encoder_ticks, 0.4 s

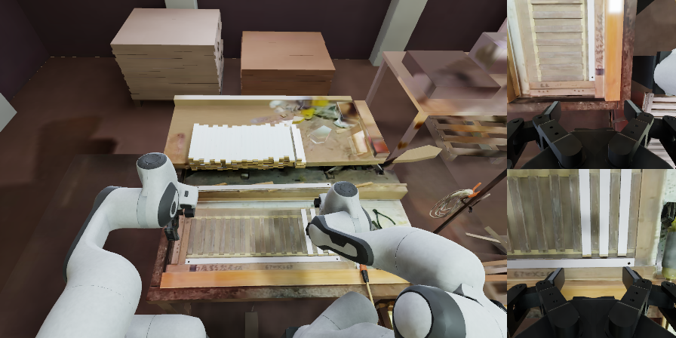R joints 36 -27 -53 -160 -33 138 -33, 355 -304 156, -1 0 -100, 0 -100 0, 75. L joints -1 -40 0 -153 0 112 44, 328 225 315, -2 0 -100, -100 0 2, 85. Camera -87 0 1126, 63 -3 -78, -3 -100 2
2460,1746,1441,228,1677,3620,1668,75,2039,1591,2045,310,2050,3317,2550,85

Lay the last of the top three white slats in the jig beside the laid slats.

2442,1723,1457,228,1668,3600,1670,85,2039,1591,2045,310,2050,3317,2550,85
